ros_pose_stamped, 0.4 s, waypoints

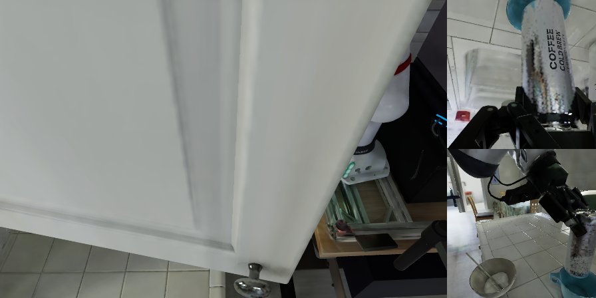R 589 -323 205, 19 -67 -72, 96 27 0, 52. Camera 422 614 819, -3 -66 -75, -100 4 0
pose: {position: {x: 0.5889, y: -0.3231, z: 0.2046}, orientation: {x: 0.560, y: 0.737, z: -0.226, w: 0.302}}
gripper: {position: 0.0522}

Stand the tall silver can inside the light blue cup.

pose: {position: {x: 0.5909, y: -0.3329, z: 0.2076}, orientation: {x: 0.561, y: 0.739, z: -0.227, w: 0.295}}
gripper: {position: 0.0518}
